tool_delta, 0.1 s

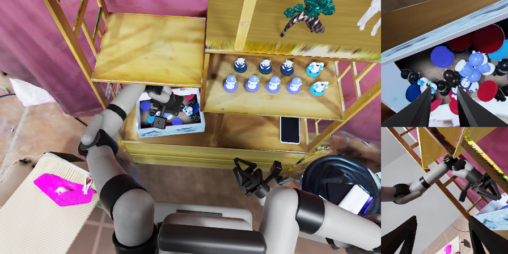R 164 933 276, -71 -43 56, 18 66 73, 58. L -61 1024 520, 12 99 2, -95 11 29, 28. Camera 1135, 1 91 41, 100 -1 0

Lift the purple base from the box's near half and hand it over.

R487504505494504513499 L491496505495504497499
